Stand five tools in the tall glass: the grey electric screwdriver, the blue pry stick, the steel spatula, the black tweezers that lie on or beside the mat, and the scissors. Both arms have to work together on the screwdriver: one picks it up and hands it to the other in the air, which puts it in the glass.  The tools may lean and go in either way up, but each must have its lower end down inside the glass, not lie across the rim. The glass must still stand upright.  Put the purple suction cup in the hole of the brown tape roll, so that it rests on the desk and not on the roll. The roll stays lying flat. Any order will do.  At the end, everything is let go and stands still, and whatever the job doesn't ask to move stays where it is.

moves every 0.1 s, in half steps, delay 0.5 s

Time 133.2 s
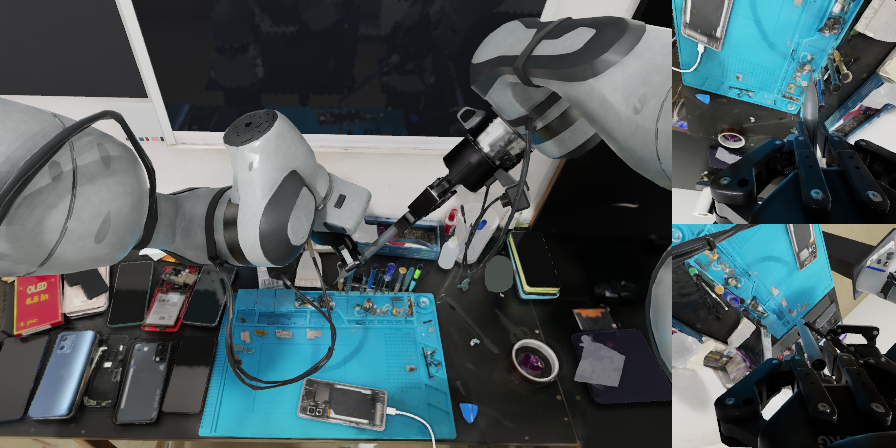C549 R534639369436574479457443430027e570543272 L519656364541590515468499595015e430544273

L502500499500500500535
L501500498500500500535
L502500499500500500535
L498500501500498500525
L494492500500498500516
L490482499500500500507
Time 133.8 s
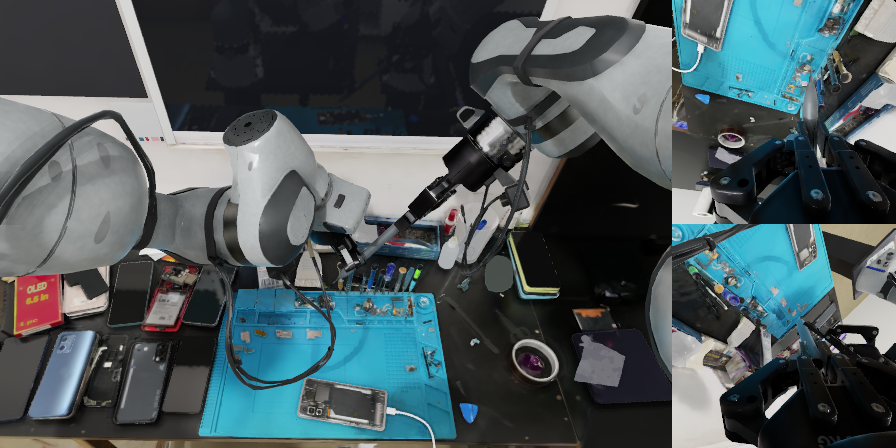C549 R534639369436574479458443429016e570543272 L518656364541590515468499595015e430544273

L479460494
L470442490
R512490509502496492490 L450438484
R526480520506490485490 L439442479
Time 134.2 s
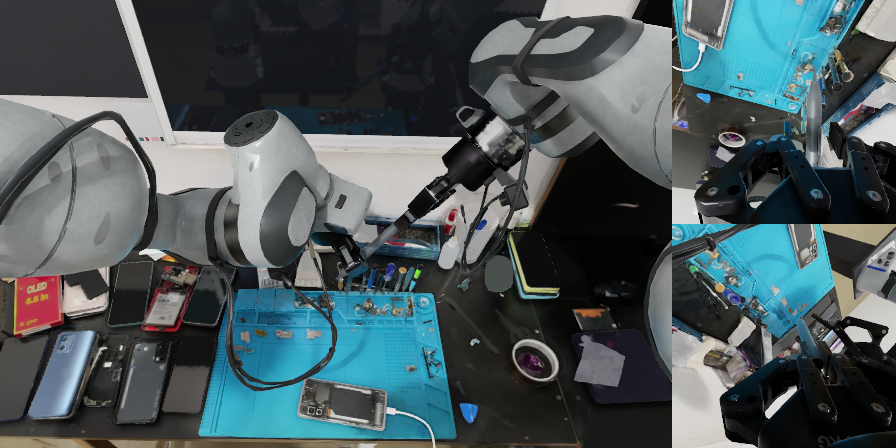C549 R534639369436574479457444429016e570543272 L519656364541590515468499595046e430544272

R554458546511478466490 L420464474
R574446564513468454490 L409476469
R587452582515464444490 L396488465
R590470581515462444490 L394488465
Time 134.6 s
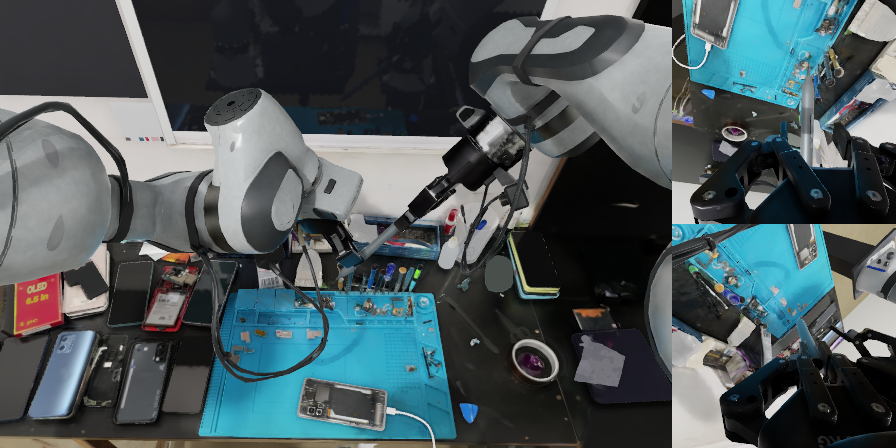C549 R534639369437575479458444429016e570543272 L514647363542590515468499595050e426543264

R594492582516462442490 L394490465
R593498584518462443490 L391490466
R584502579517464447490 L407492470
R577504569515468452490 L418492473
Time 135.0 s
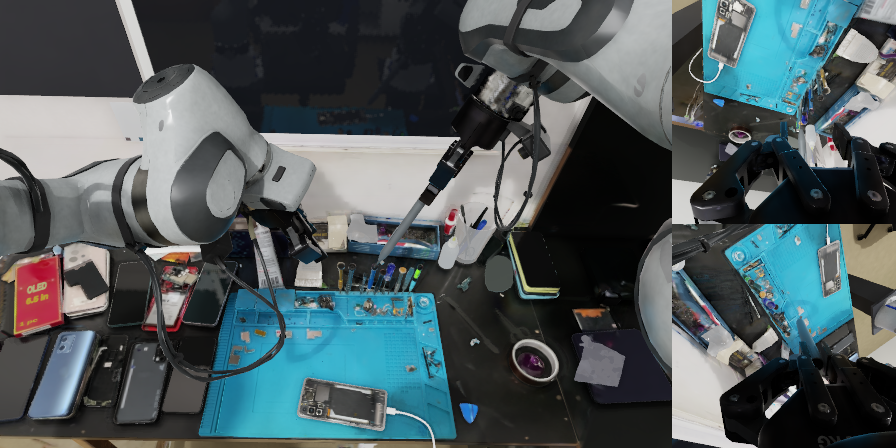C549 R547630379463590478459463416016e570544276 L498639357541590515468499595050e417544249

R551502547511478468490 L447496483
R531500531507488481490 L465498490
R513500514502494492490 L486500496
R504500507 L494502498
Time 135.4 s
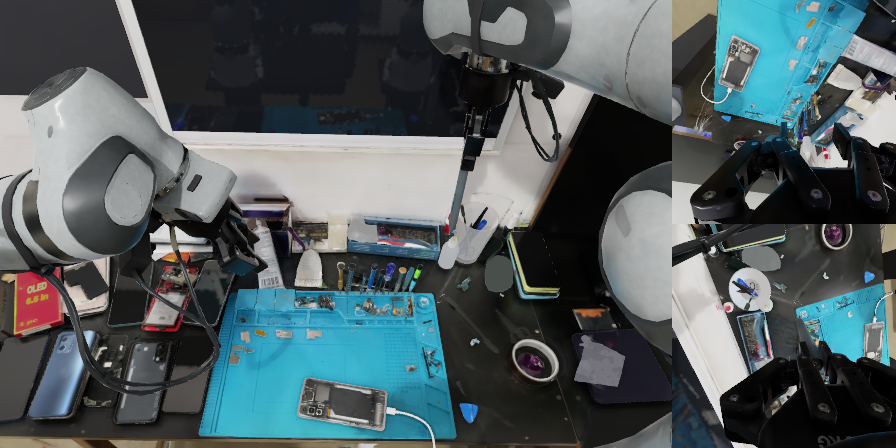C549 R566627396508599486475489404016e570546286 L476636350542590515468499595050e409549233

R499502504
hold
hold
hold
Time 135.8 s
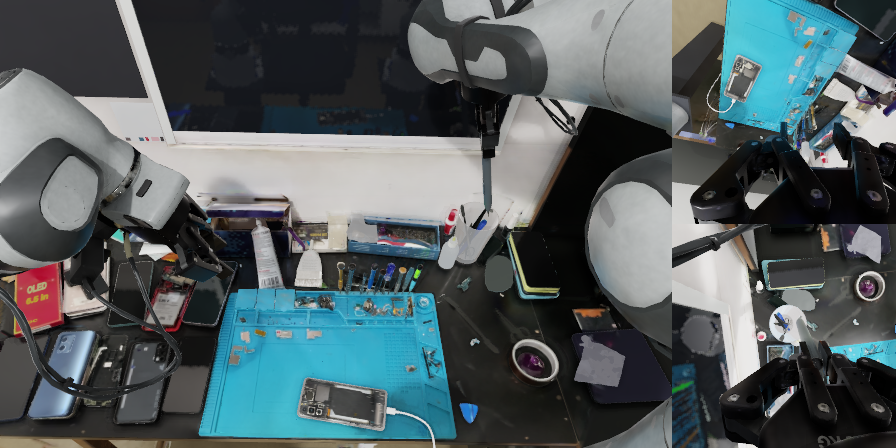C549 R576627404530595495488499401016e570548289 L466635347542590515468499595050e406553225

hold
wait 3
R499526502
R499550504502500499490
R499588504
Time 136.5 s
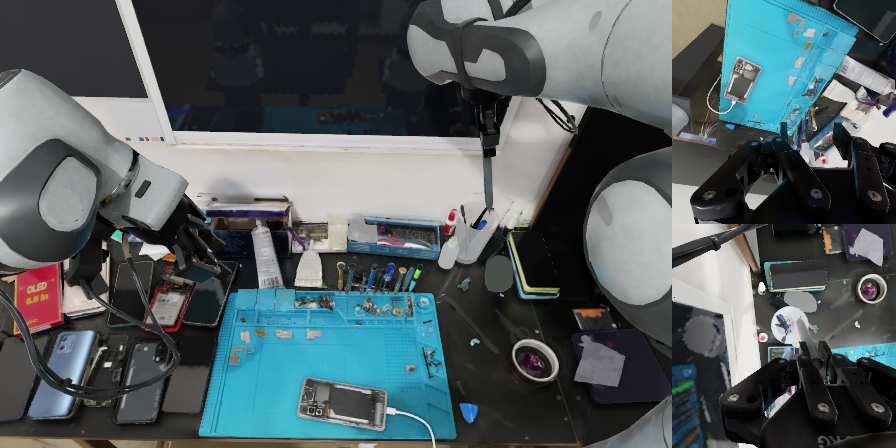C549 R576627405530595496489499401016e570548289 L466636347541590515468499595050e406553225

R499604502
R500604500
R501596502
R502570501
R500556500
R500532500
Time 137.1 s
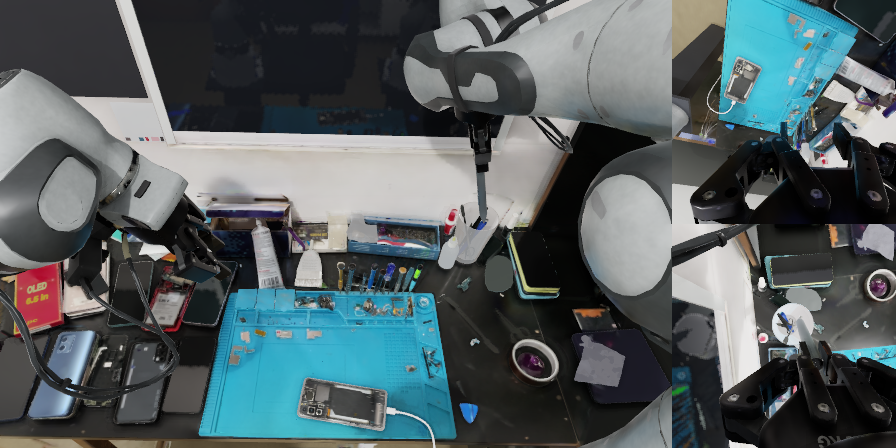C549 R576640406531595496489500401016e570549292 L466636347541590515468499595050e406553225

R500522500
R501508498500500500524
R501502498500500500524
R500500500500500500524
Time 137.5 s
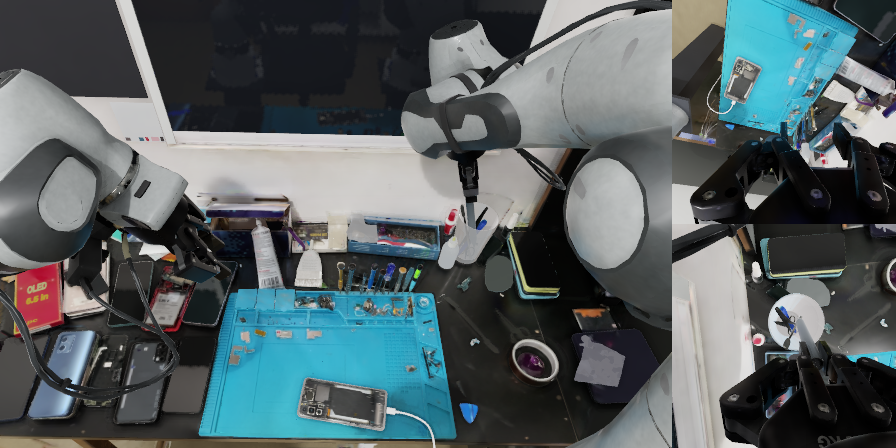C549 R576658406531595496489500401016e571551297 L466636347541590515468499595050e406553225

R500500500500500500515
R501500498500500500506
hold
hold
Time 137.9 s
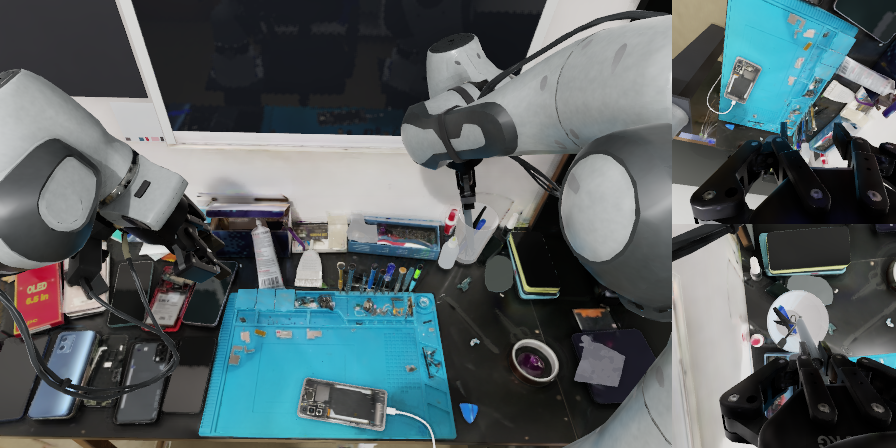C549 R576662406531595497489500401021e571552299 L466636347541590515468499595050e406553225

hold
hold
R496488499
R494478500
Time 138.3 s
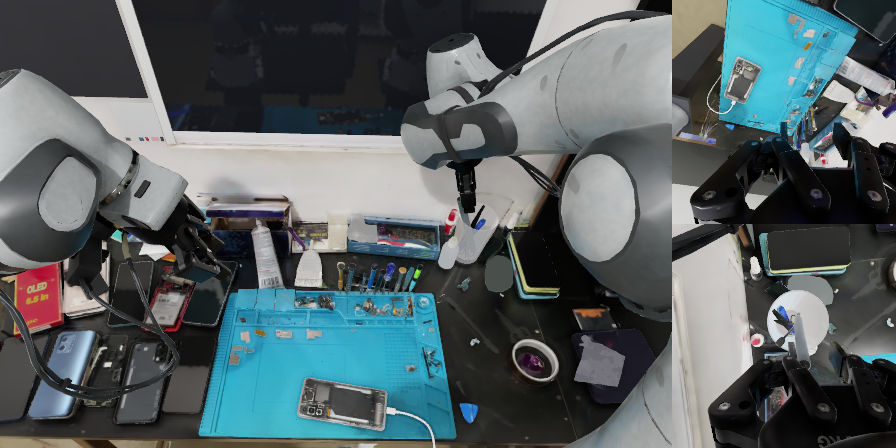C549 R576662406531595497489500401040e571552298 L466636347541590515468499595050e406553225

R484454498
R479440494
R485440471
R496450447
R505466429
R506472425
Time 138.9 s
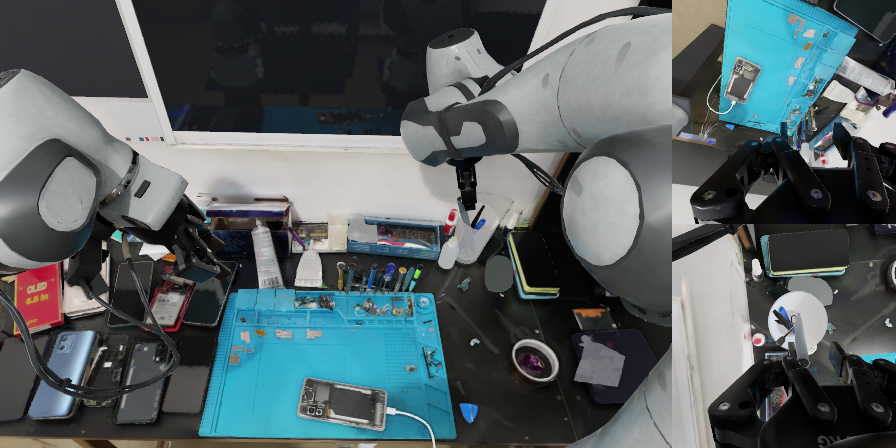C549 R576659406531595497489501401040e570551297 L466636347541590515468499595050e406553225

R507484444
R503492466
R501500490
hold
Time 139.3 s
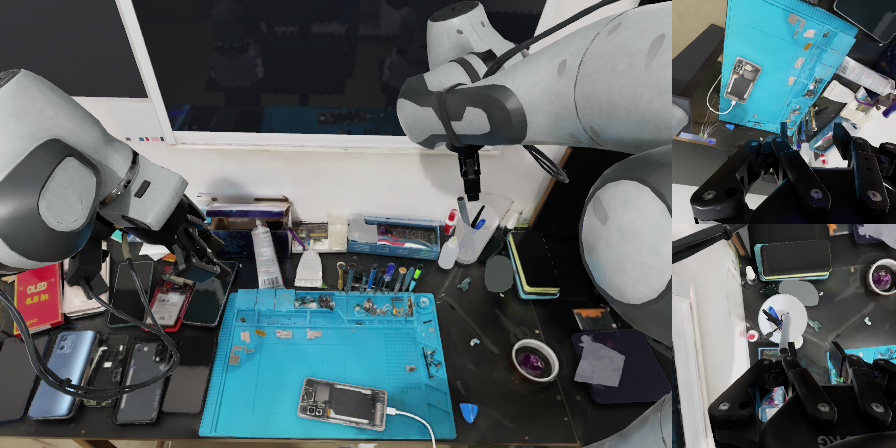C549 R574648399531595497489500401040e569547288 L466636347541590515468499595050e406553225

hold
hold
hold
hold
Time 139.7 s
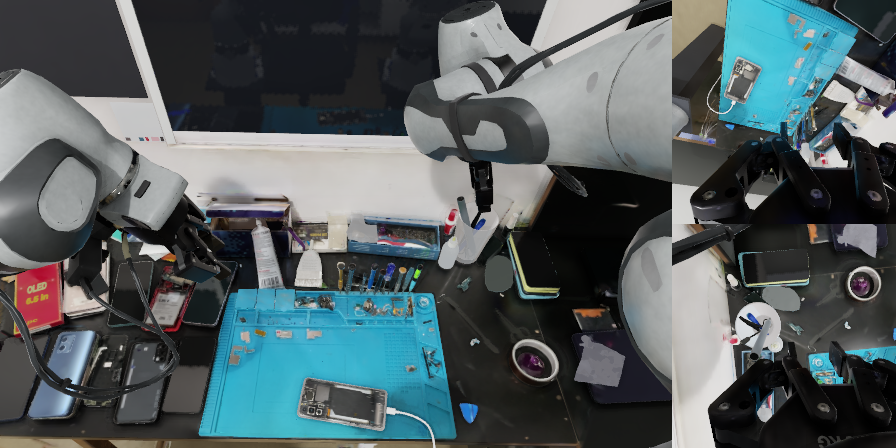C549 R575644389531595497489500401040e569544277 L466636347541590515468499595050e406553225

hold
hold
hold
hold
